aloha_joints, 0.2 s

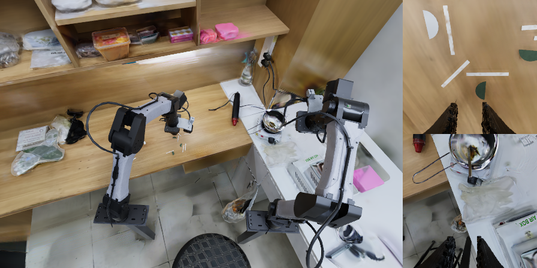R joints -14 77 99 -85 -7 -11, 271 -355 322, 47 1 -89, -2 -100 -3, 20. L joints -24 127 100 -59 0 69, 403 136 42, 6 -2 -100, -100 6 -6, 23. Camera -176 -2 917, 55 0 -84, 4 -100 3
[-0.412, 2.212, 1.740, -1.033, -0.007, 1.212, 0.24, -0.250, 1.340, 1.728, -1.487, -0.121, -0.198, 0.21]

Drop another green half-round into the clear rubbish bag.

[-0.411, 2.283, 1.736, -1.023, -0.007, 1.212, 0.24, -0.250, 1.340, 1.728, -1.487, -0.121, -0.198, 0.21]
